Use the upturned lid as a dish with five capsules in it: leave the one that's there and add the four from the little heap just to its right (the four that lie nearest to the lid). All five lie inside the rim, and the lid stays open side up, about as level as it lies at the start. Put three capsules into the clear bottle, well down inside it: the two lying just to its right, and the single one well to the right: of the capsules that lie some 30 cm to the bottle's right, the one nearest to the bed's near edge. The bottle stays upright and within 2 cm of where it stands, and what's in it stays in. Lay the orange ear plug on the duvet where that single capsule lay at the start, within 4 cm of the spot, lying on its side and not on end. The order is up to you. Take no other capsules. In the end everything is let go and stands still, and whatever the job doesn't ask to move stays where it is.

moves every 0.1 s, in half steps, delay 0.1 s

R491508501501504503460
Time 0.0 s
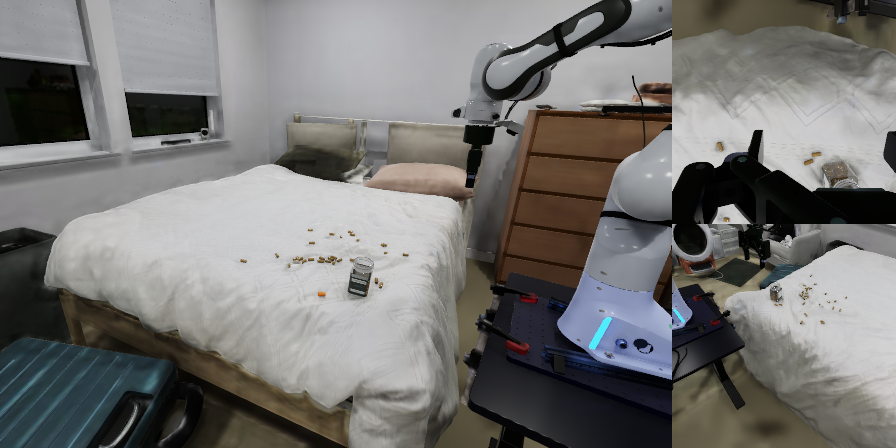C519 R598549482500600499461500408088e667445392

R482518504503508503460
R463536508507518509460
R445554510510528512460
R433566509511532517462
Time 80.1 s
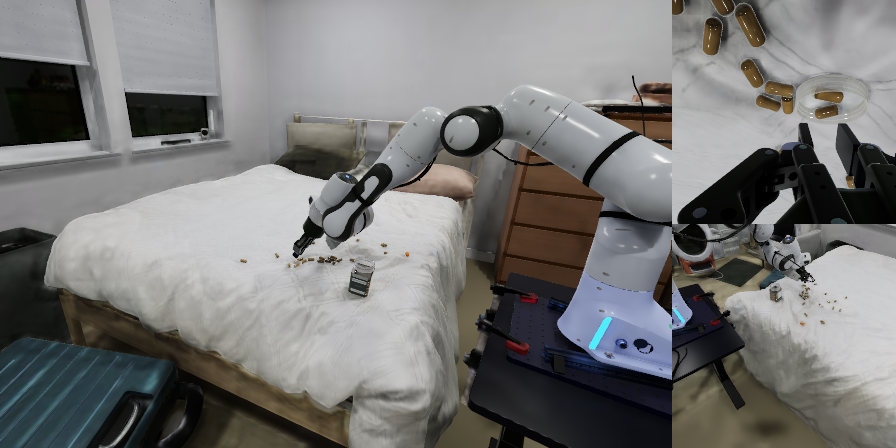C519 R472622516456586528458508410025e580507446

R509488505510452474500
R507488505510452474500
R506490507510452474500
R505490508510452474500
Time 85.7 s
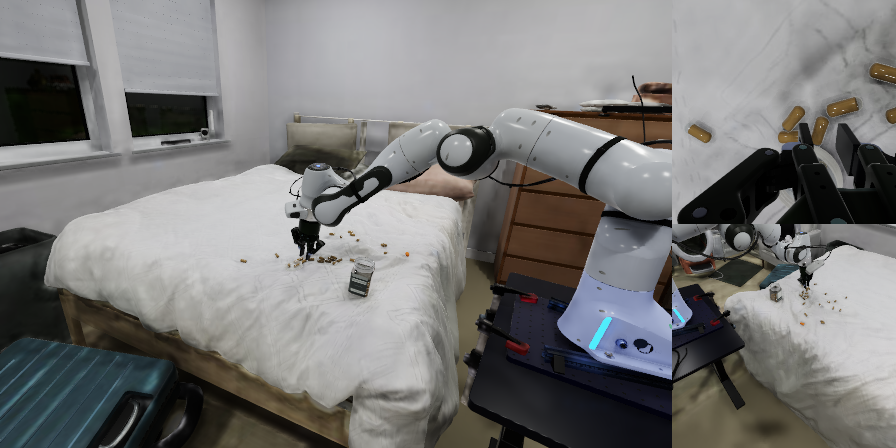C519 R478627523486596523583524450025e582522451

R494520500
R494514500
R492512499
R492510499
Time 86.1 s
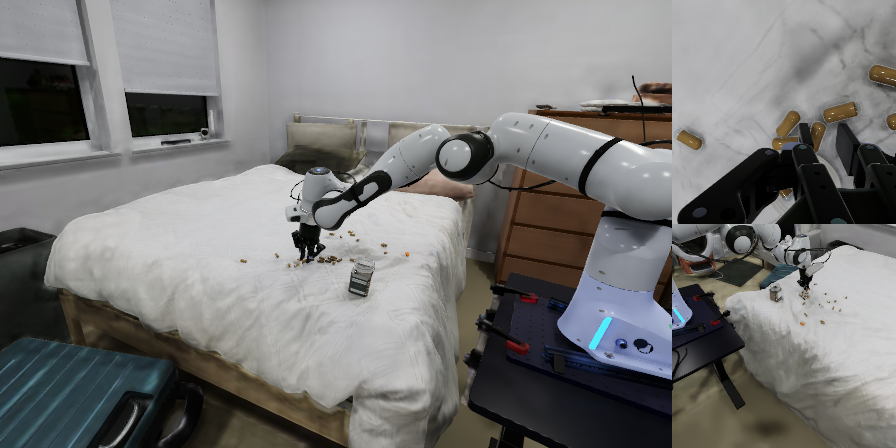C519 R478631523486596523583524449025e582525451

R492510499
R494508498
R495508496
R497508497
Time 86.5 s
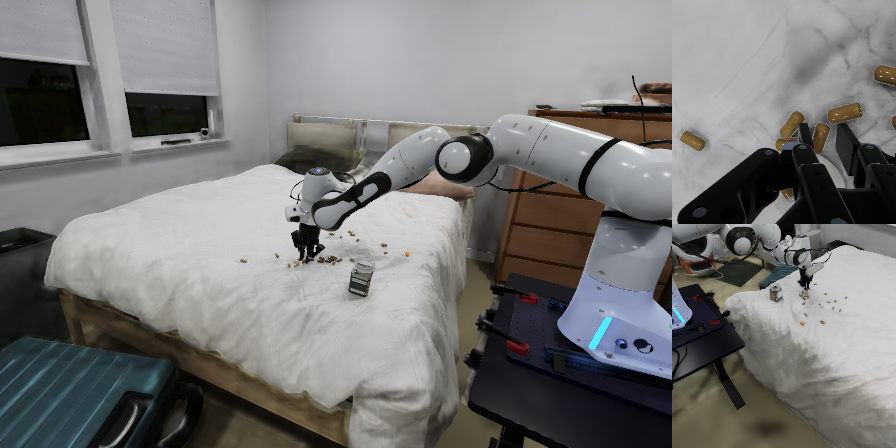C519 R478631524486596524582525449025e582526451

R498508495
R498508495
R498508495
R498508495
R498508495
R498508495
R497500497501500498494
R497494497500500500494
R497504497
R500514500
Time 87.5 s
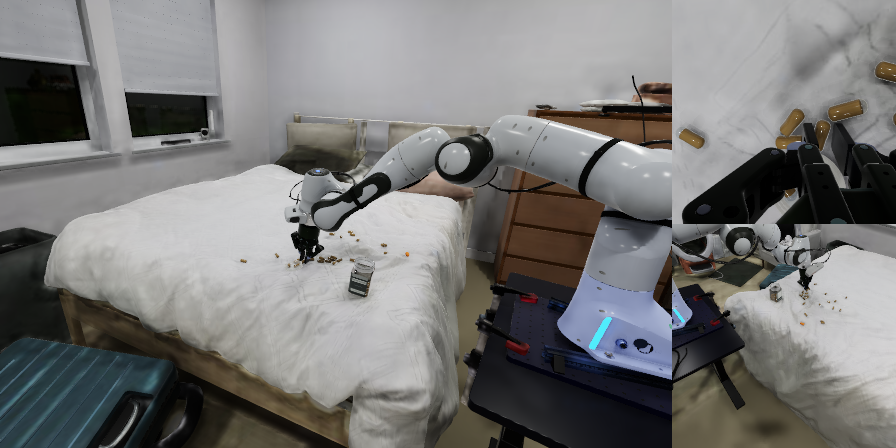C519 R477631523486596524583525449019e582526451

R499514502
R502514501
R502512501501500498481
R504512500501500498481
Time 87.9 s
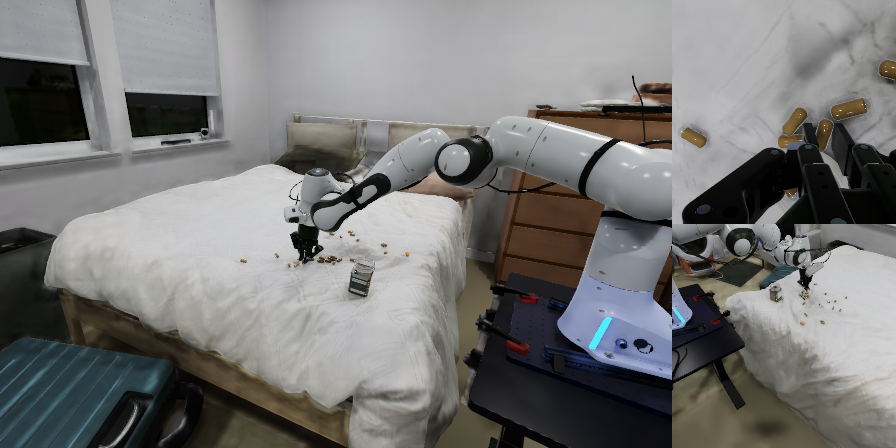C519 R477632523485596524582525449017e581527450

R504512500501500498484
R504508501501500498491
R504508501501500498491
R504508501501500498491
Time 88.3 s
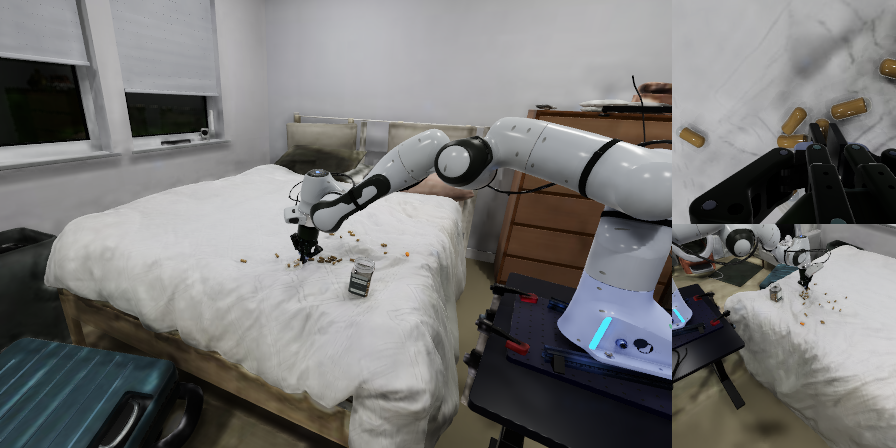C519 R477632523485596524582525449009e581528450

R504508501
R506508500
R506508500
R506508500
R506498500
R508488501
R511464500500500500491
R511442498499502502491
R510432484498506510491
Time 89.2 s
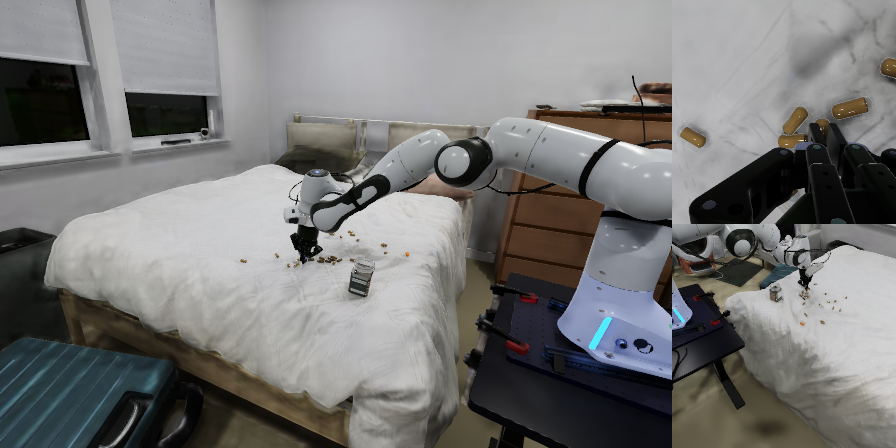C519 R476632523485596524582525449009e581527450

R509428471497512520491
R511440453496518528491
R517454442493520530491
R525464443493518525491
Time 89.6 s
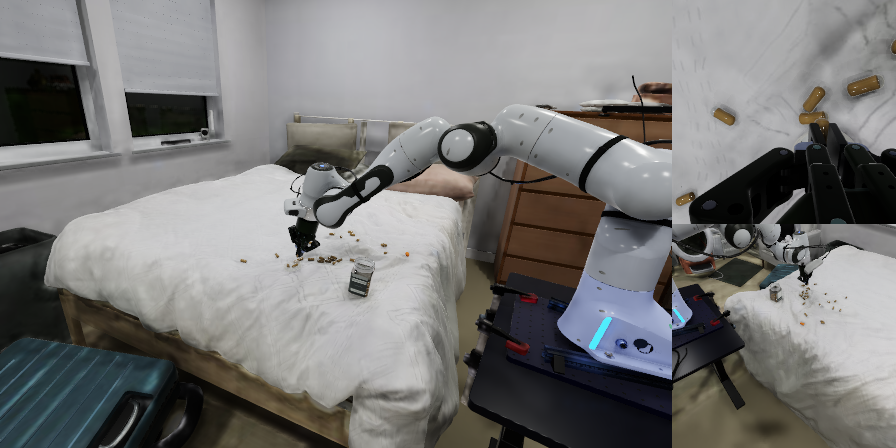C519 R472625521476594525578534447009e582518451

R531468452494518521491
R532468461496516518491
R531468469496516516491
R530470477496512511491
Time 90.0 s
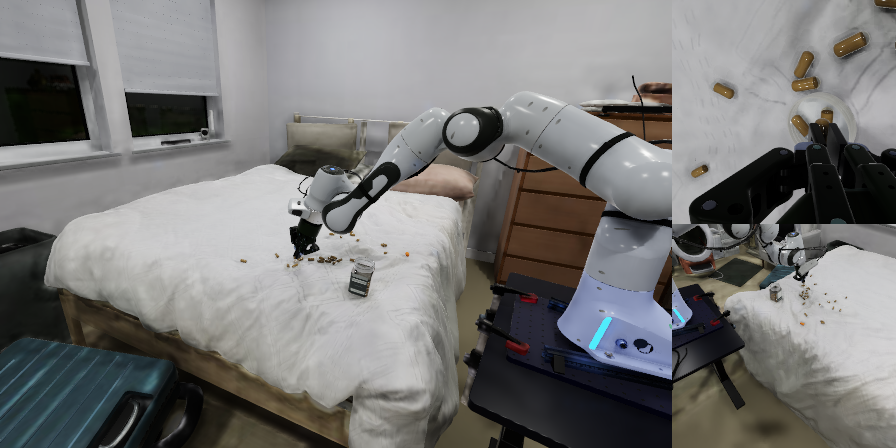C519 R472623514466591524570541442009e584510452

R528476483498512510491
R524482487499510508491
R522484491500510506491
R520488497500508504491
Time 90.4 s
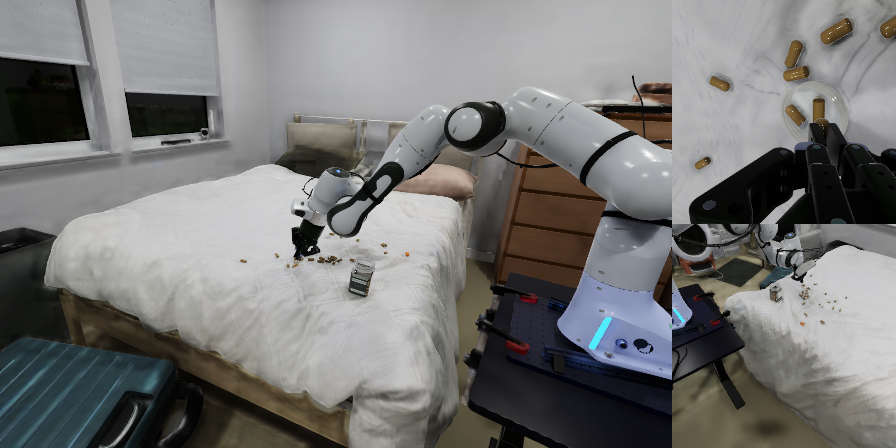C519 R472623511463590524566544439009e584508452

R517490500501508503491
R515488501501506503491
R513486500501506503491
R513484500501506503491
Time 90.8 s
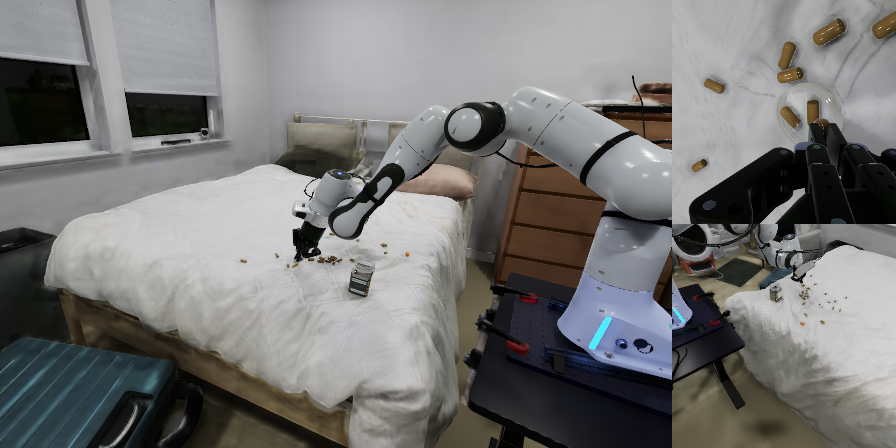C519 R473624511463590524566544439009e584508451

R513484500501506503491
R513484500501506503491
R512484502501506503491
R512484502501506503491
R515486501
R513486499
R514486497
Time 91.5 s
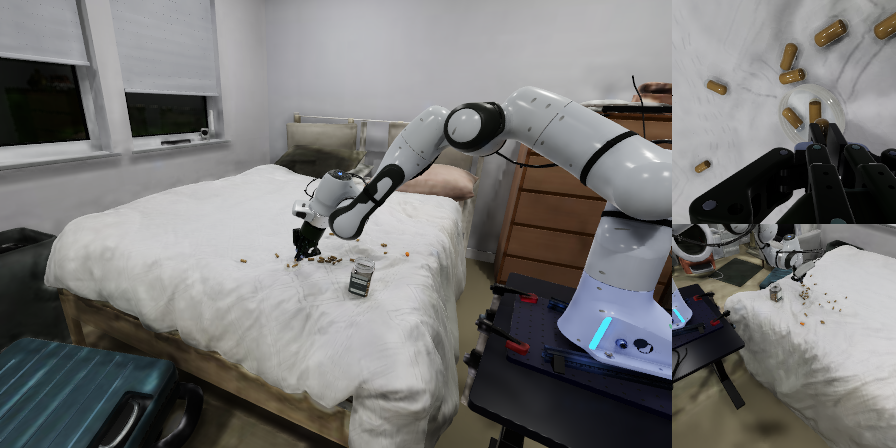C519 R473624511462589525565545438009e584508451

R514486497
R514486497
R513486499
R513484499
R514486497
R512488496
R510492495
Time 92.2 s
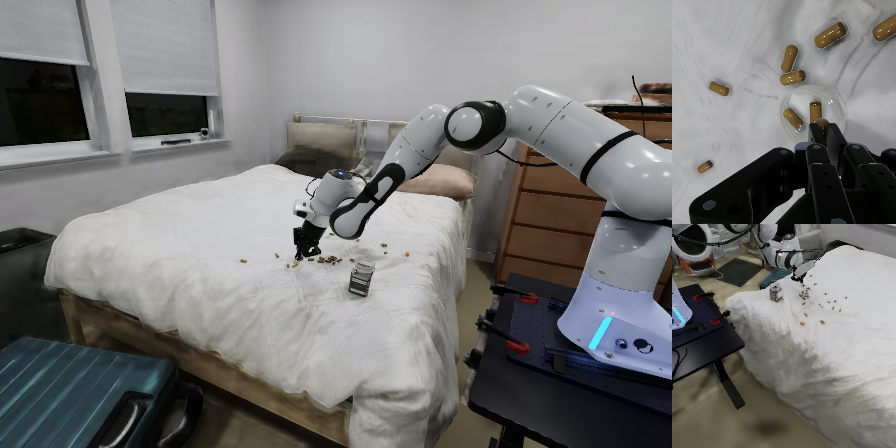C519 R473623512462589525564545438009e584507451

R510492495
R510492497
R510492497
R510492497
R510492497
R510492497
R508492496
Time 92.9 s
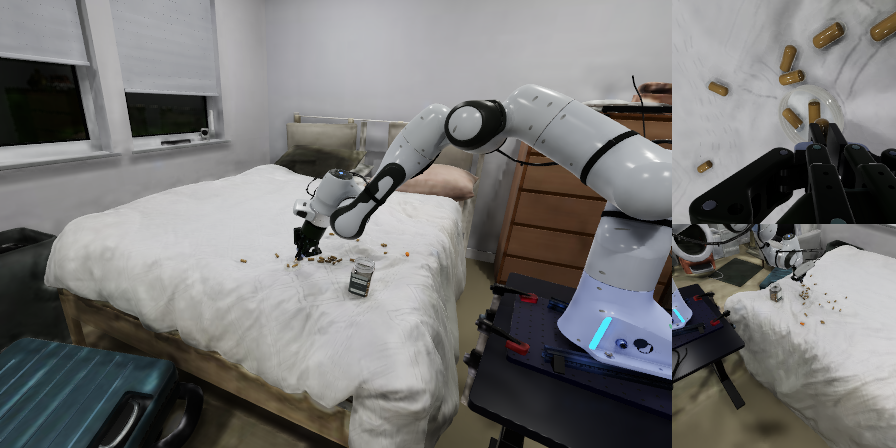C519 R474623511462589525564545437009e584506451

R505494498
R503496497
hold
hold
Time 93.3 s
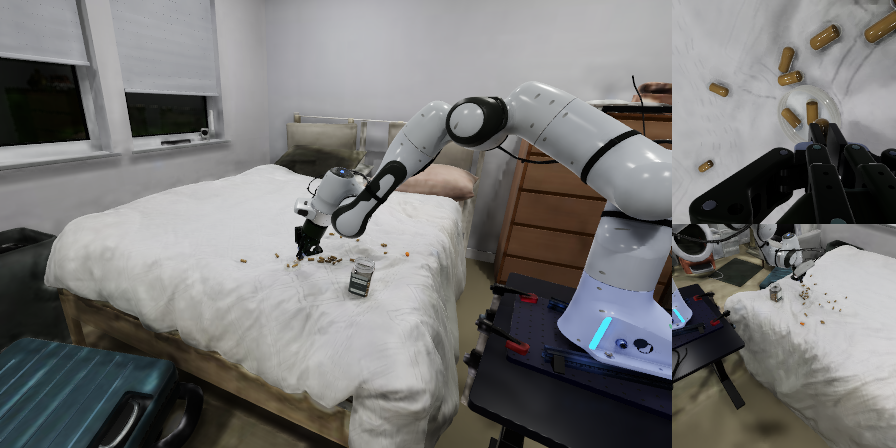C519 R474622511463589526564545437009e584504451

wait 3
R497508501
R495512502
R495518502
R493524502
R490526503
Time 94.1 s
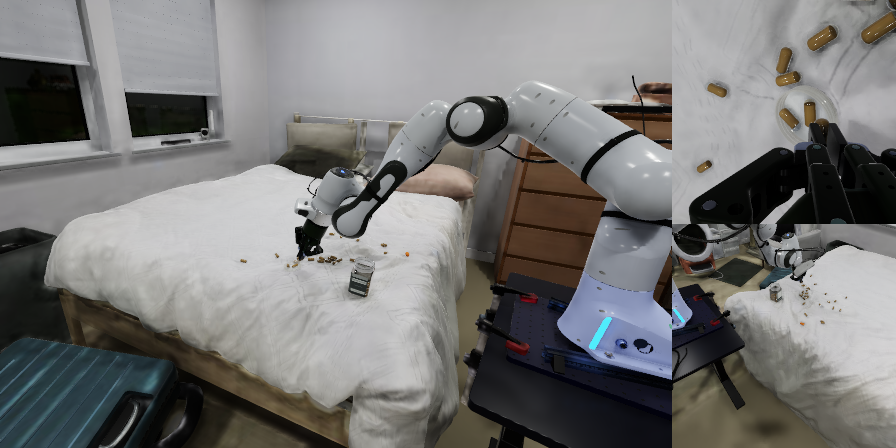C519 R475622511463589526564545437009e584504450

R489528502
R487524506499500502514
R485518507499500502511
R484514509499500502511
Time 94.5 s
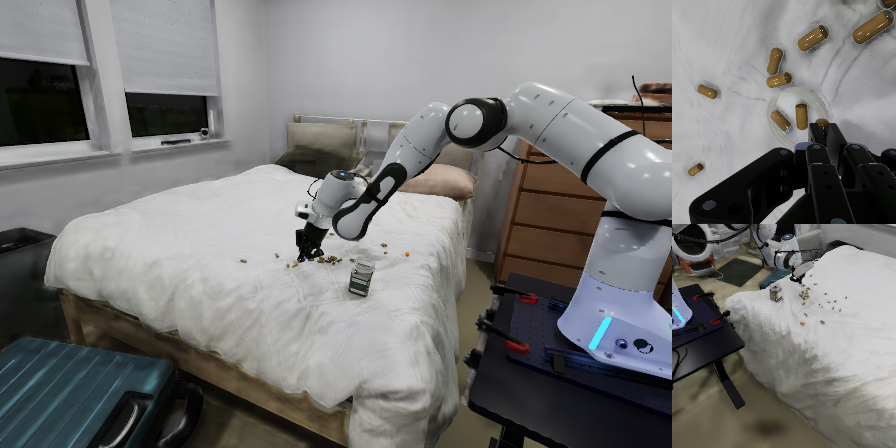C519 R476624510464590525564544437014e584505450

R483510511
R484510509
R484512509
R484512509
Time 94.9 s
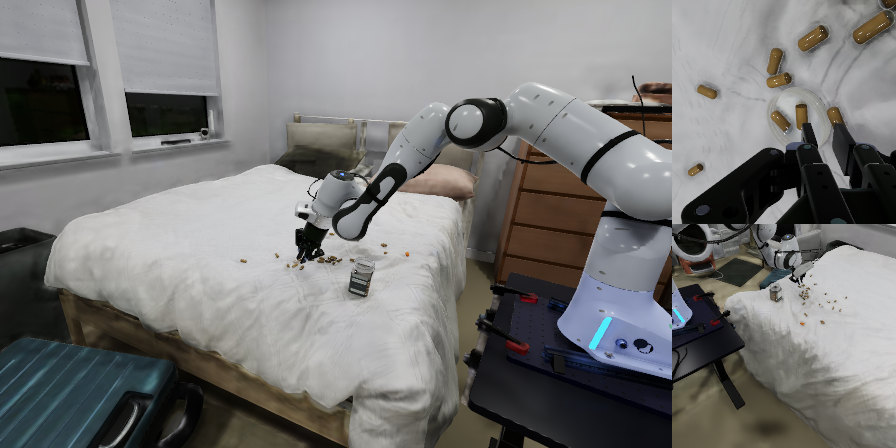C519 R476624510464590525564544437020e584505450

R484512509
R484512509
R484512509
R484512509
R487500506
R493484502
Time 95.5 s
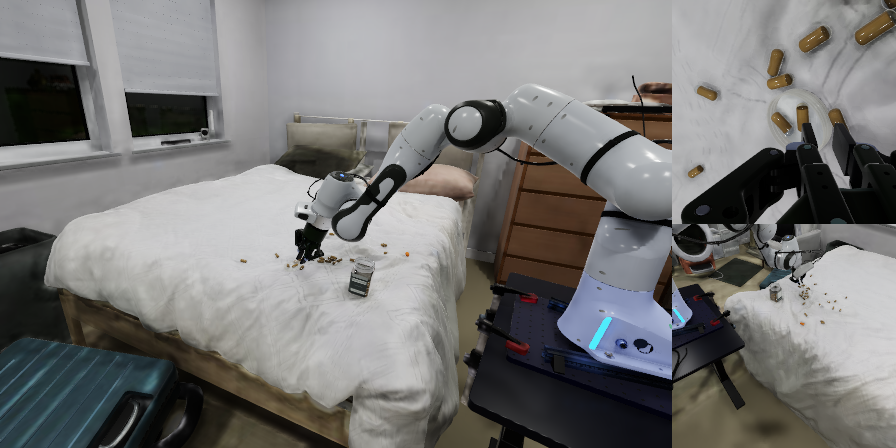C519 R475625511463590525564544437020e584506451

R497472508503500499510
R501464513504500495510
R503470539512500485508
R506478560518500475500
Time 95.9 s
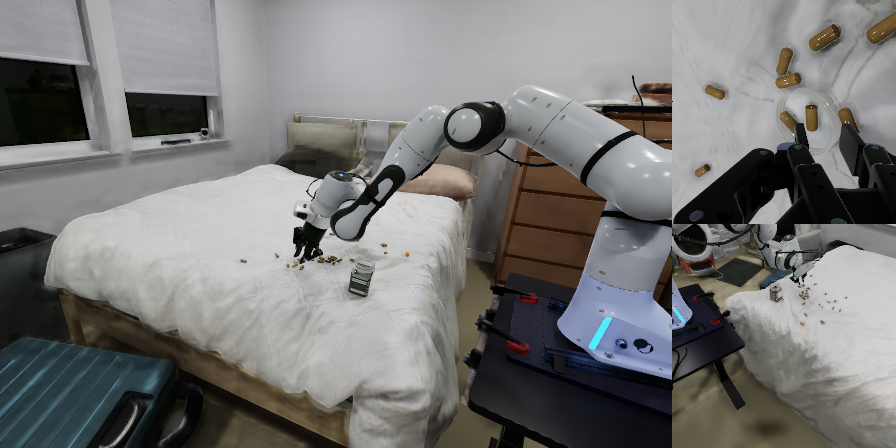C519 R474624512463589526564545437031e583507450

R505482555517498477500
R499488555517498477500
R497498554517496478500
R498504557517496478500
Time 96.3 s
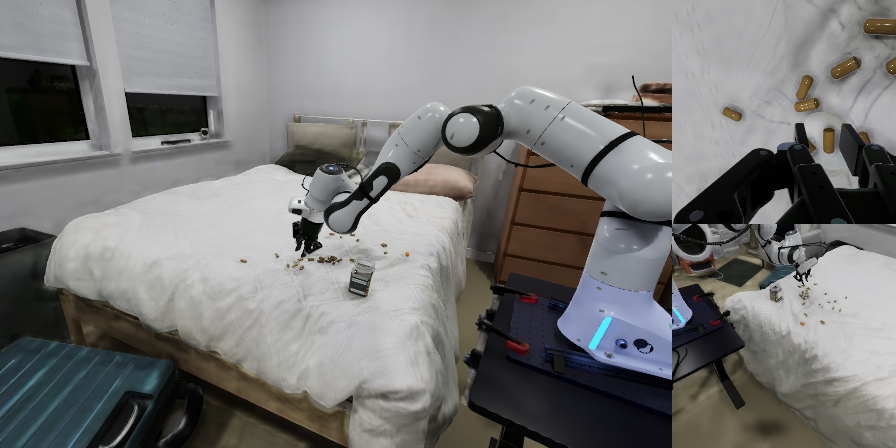C519 R474621519472591532567542439030e581509448

R498504552515496482500
R498508546514496484500
R497508542512496485500
R497508537511496487500
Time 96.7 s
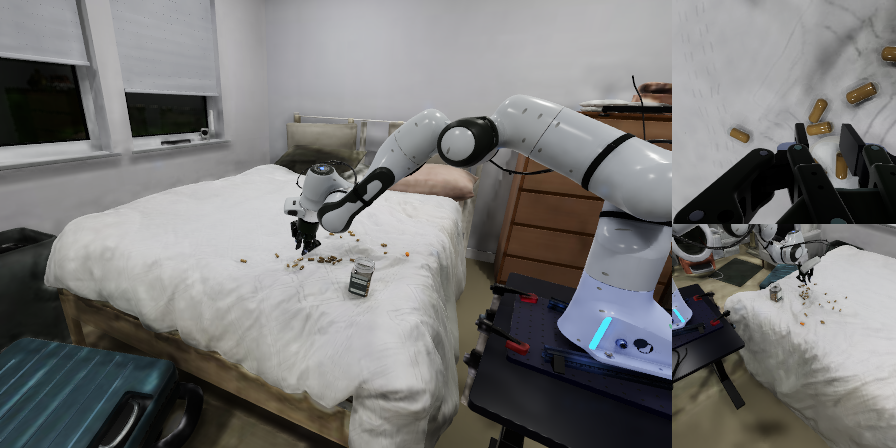C519 R474622524479591537570540441030e579514447

R498506533510496489500
R499508527508496490500
R500510523507496492500
R501510520507496494500
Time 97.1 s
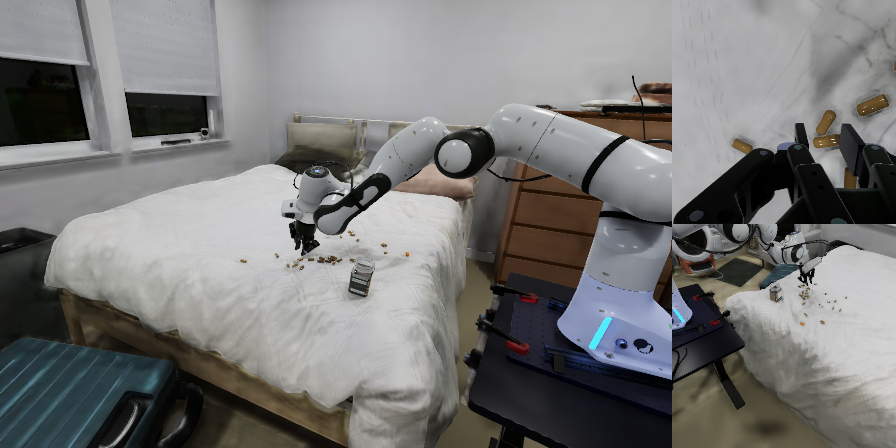C519 R473624527482590539572539442030e579520447

R502506518504496495500
R505502517504496495500
R505496515504496495500
R508494514504498495500
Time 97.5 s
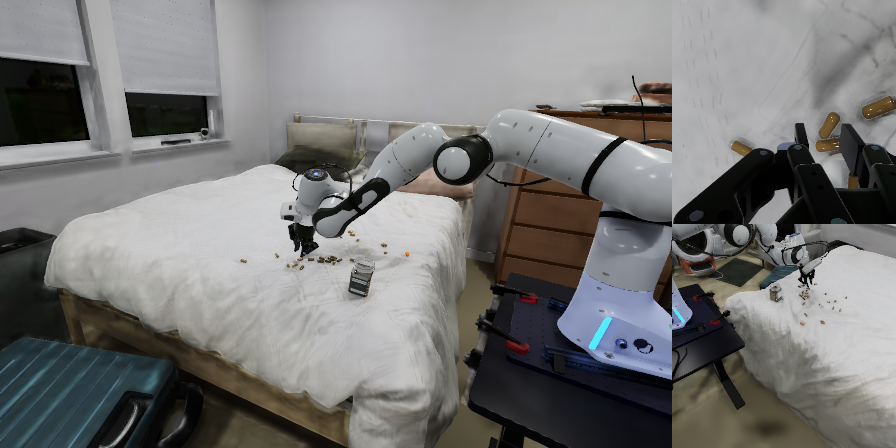C519 R473626527482590540572540443030e578523446

R508494514504498495500
R508494512502498494500
R508496512502498494500
R508496512502498494500
R508496512502498494500
R509496510502496494500
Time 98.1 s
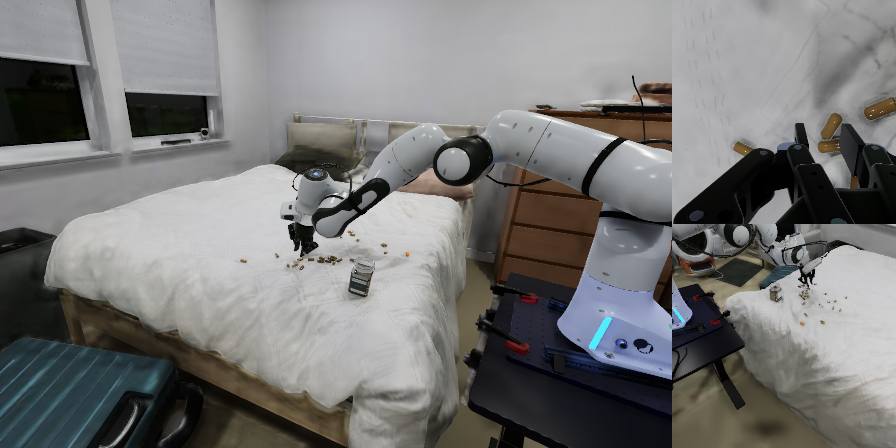C519 R472626528482590540572540443030e578524446

R509496510502496494500
R509496510502496494500
R509496510502498494500
R509496510502498494500
R509496510502498494500
R509496510502498494500
R509496510502498494500
R507496509502498494500
R505498508
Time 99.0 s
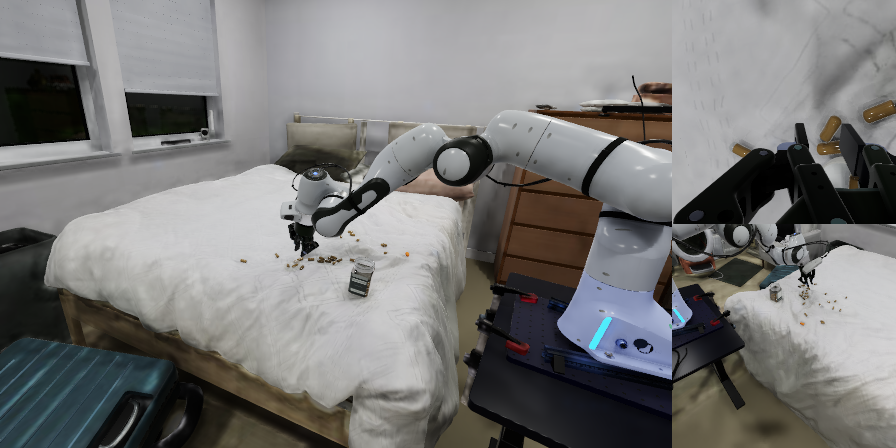C519 R473626528483590540573539443030e578524446

R502498505
hold
hold
hold
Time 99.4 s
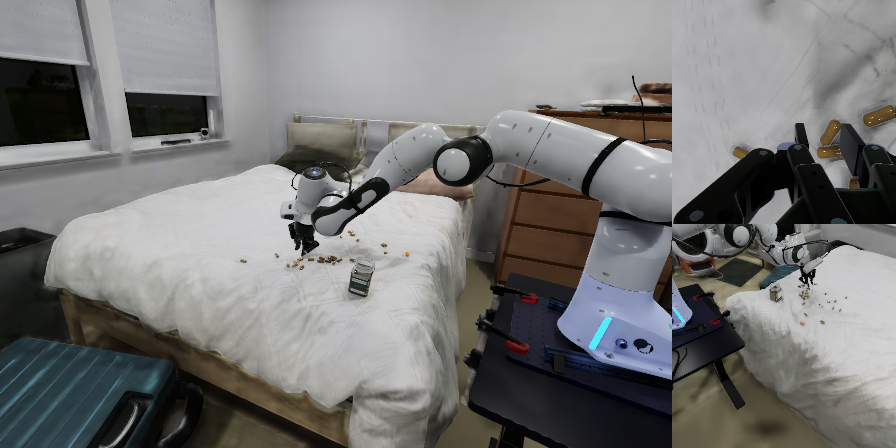C519 R473625529484590541573539444030e578524446

R501508503
R501514503
R502522501
R502526501
R499524502
R499522504
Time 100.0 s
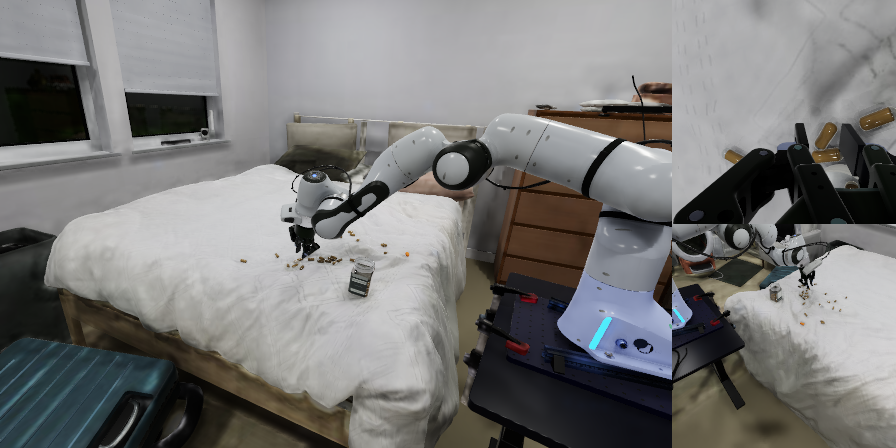C519 R474628529484590540574538444030e578526446

R497520503
R497514503
R497512503
R497512501
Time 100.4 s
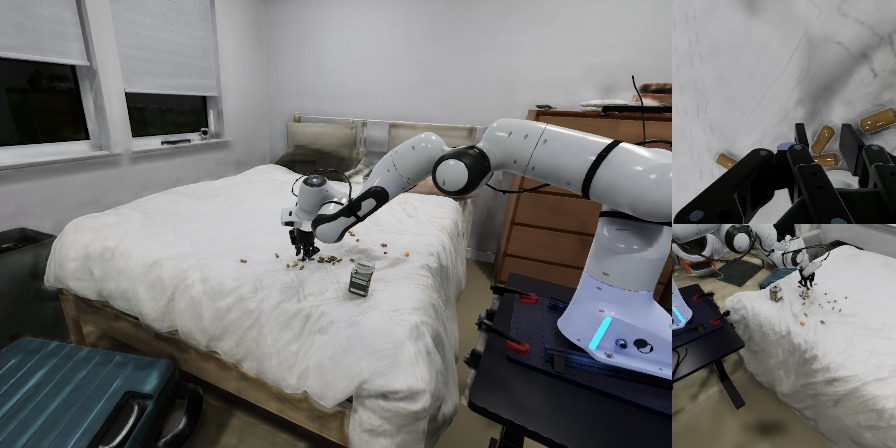C519 R474631529484590541574538444030e579529446

R500512500
R500512500
R503512499
R503512499
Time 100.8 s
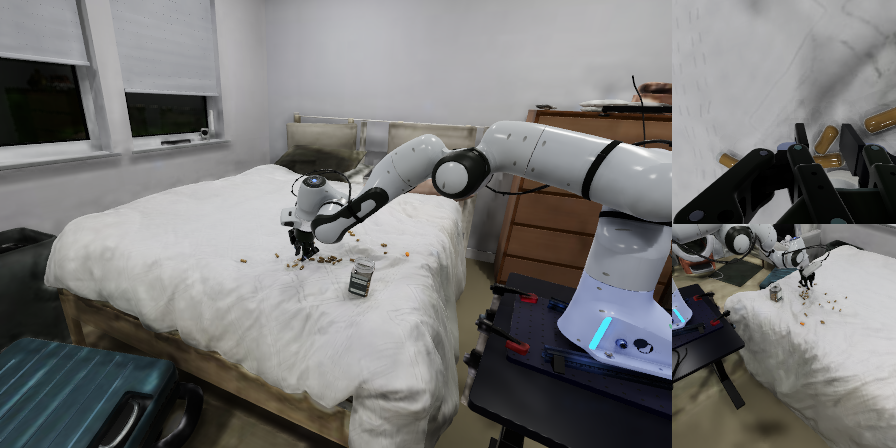C519 R473631529484590541574539444030e579531446

R503512499
R503512499
R504512500
R504512500
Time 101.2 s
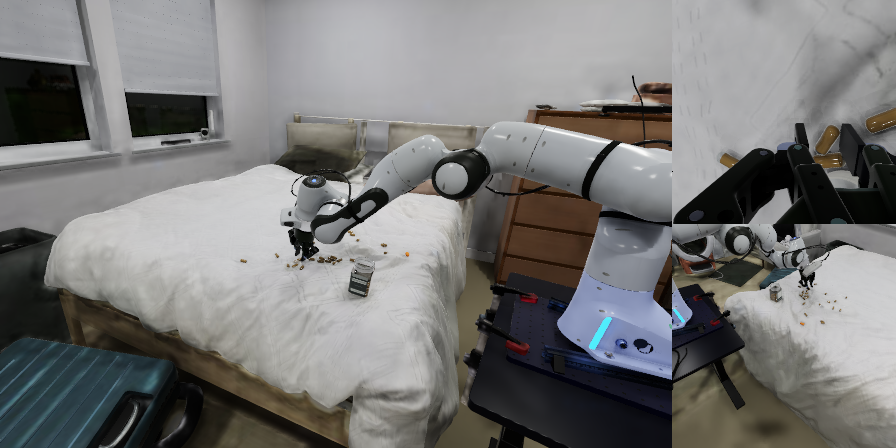C519 R473631529484590541574539444030e579531446

R505512498
R505512498
R508502495500500500492
R512492492500500500492
R512504492500500500494
R511514493
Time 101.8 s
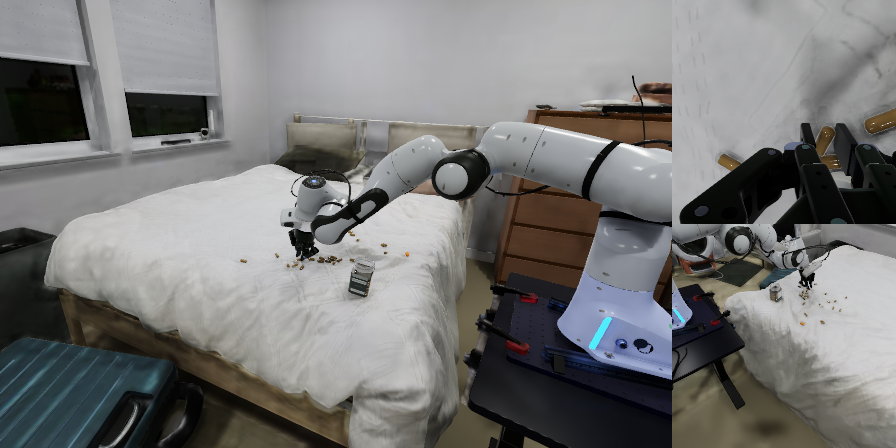C519 R473631529484590541574539445022e579531446

R509512493
R509512493
R509512493499500502478
R509512493499500502478
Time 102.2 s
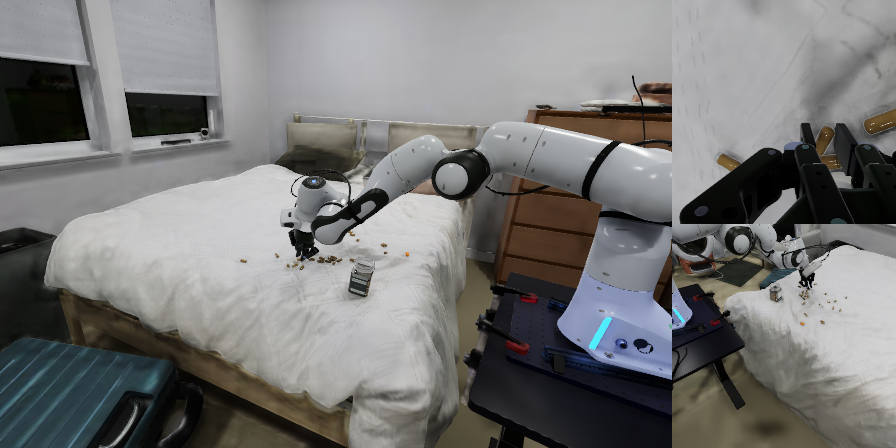C519 R474631529484590542574539445021e579531446

R509512493499500502481
R507508494499502504489
R507508494499502504489
R508508495497502501489
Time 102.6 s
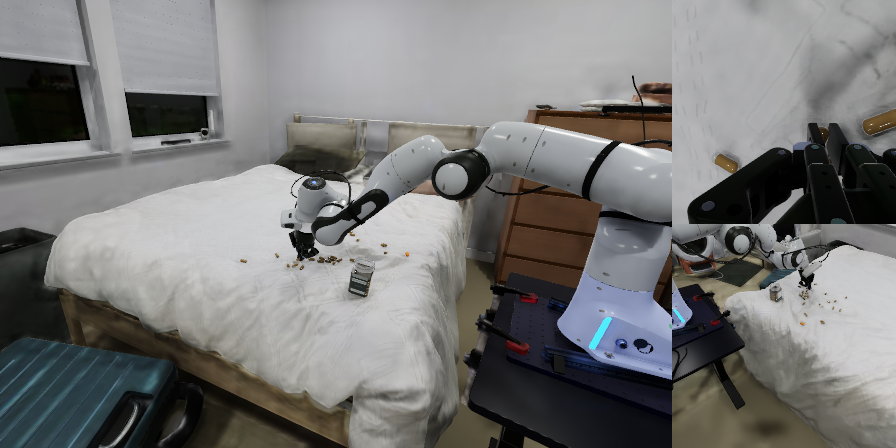C519 R474632529484589542574539446011e579531446

R509508493
R509508493
R509508493
R509508493
R511496493
R512484492
R512462485496500505490
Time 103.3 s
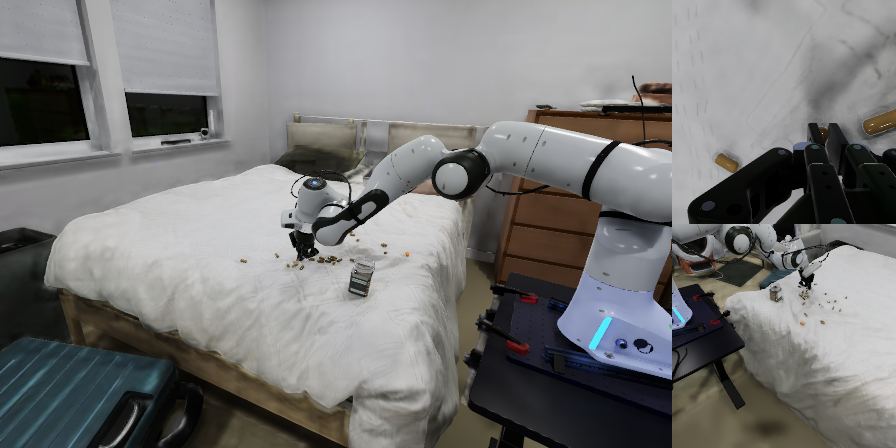C519 R474632529483589542575539446011e579530446

R512440479493498506490
R504434467489492513490
R499438457485488518490
R498454454484486515490
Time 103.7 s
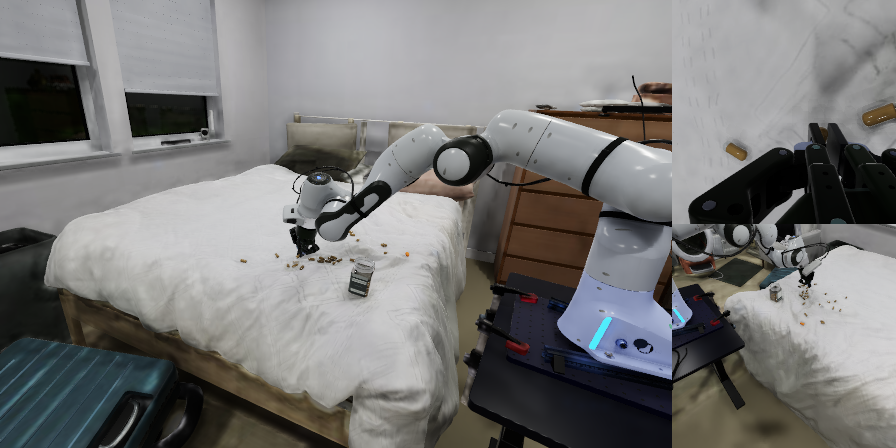C519 R473628528480589541574541447010e579523447

R498466452484482515490
R496474454484482513490
R492476459486482514490
R493478468490486511490
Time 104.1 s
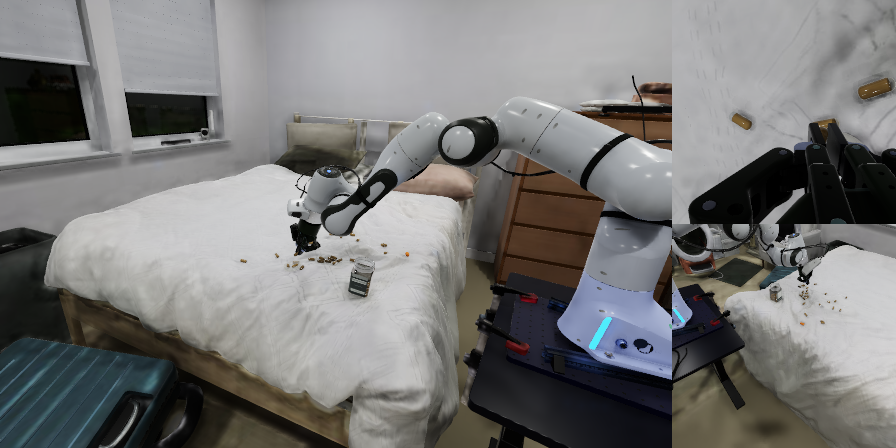C519 R472624523470590533574544448010e582514450

R493482474490488509490
R489488477490490509490
R490488481493492508490
R492492488495494507490
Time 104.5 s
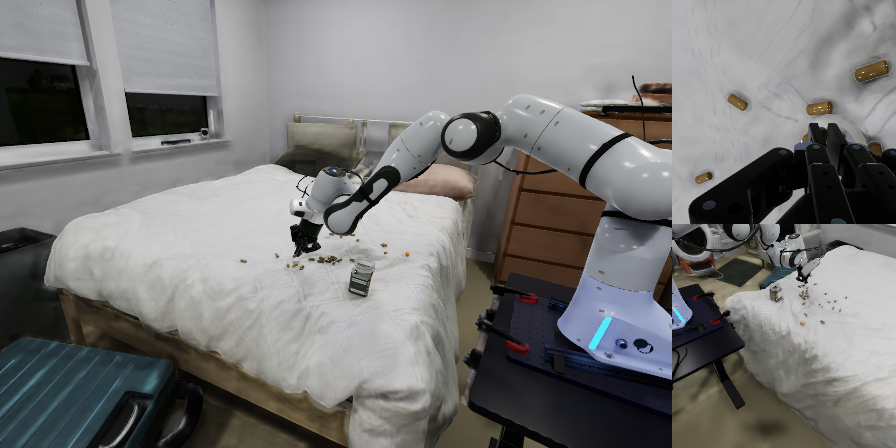C519 R472624519465590528574544450010e584513452

R491496495496496505490
R491498497496496505490
R490496498496496505490
R489494500496496505490
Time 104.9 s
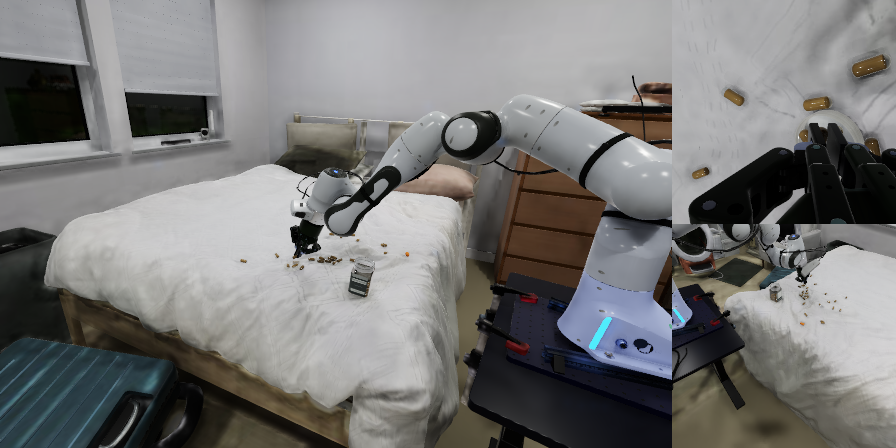C519 R472624519465590527575544451010e584513453

R489494500498496506490
R489494500
R489494500
R489494500
R489494500
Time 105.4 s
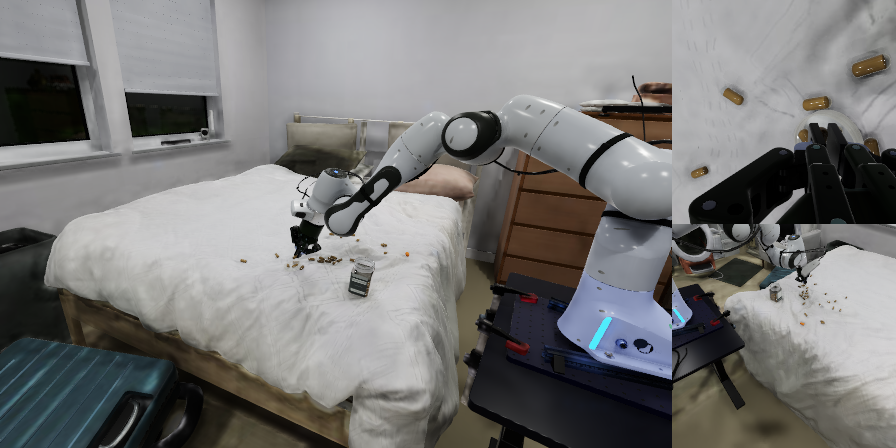C519 R472624519464590526575544451010e584513453

R489494500
R493496502
R496498500
R496498500
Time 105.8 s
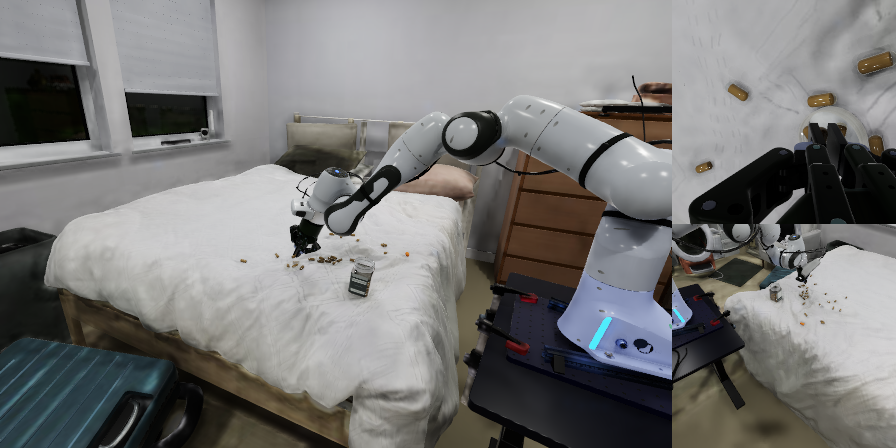C519 R471624518462589525575545452010e585513453

R496500500
hold
hold
hold
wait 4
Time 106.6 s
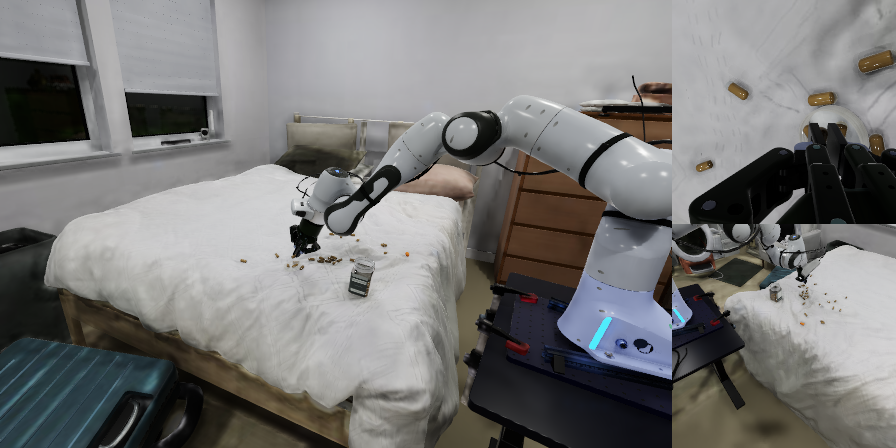C519 R471624518462589525575545451010e585513453

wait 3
R497506503
R495512502
R495518502
R494520500
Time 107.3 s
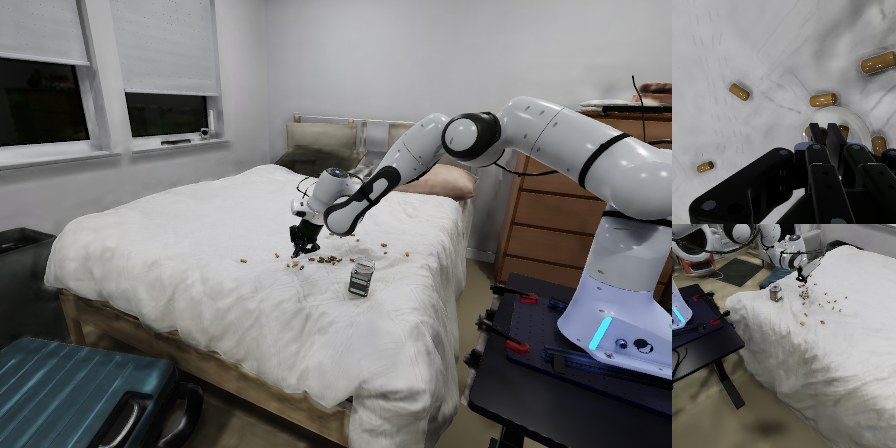C519 R470624519462589525575546451010e585514453

R494516500501500498514
R494508500501500498511
R496502500501500498511
hold
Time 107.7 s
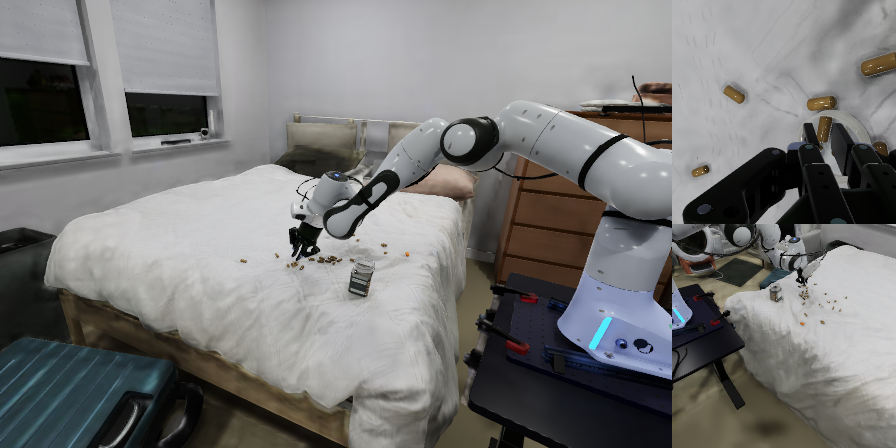C519 R470627519461589525574546451019e584517454

hold
hold
hold
R500502496
hold
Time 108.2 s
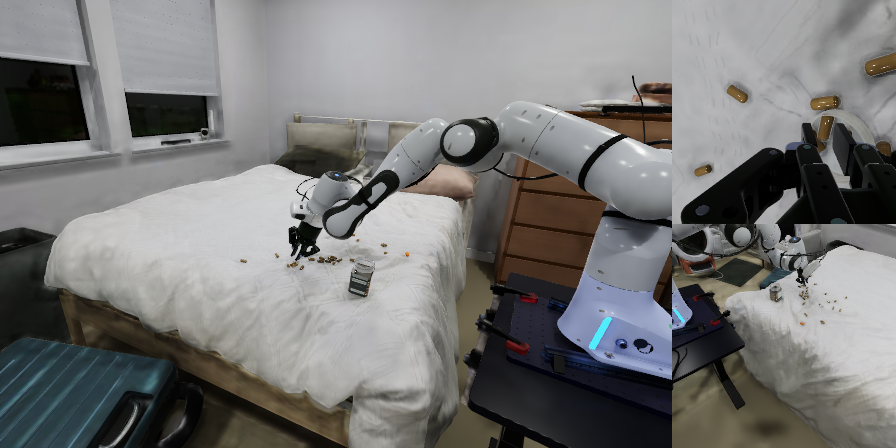C519 R469626519461589525574546452020e584517453

hold
R504502501
R508490501
R511478500
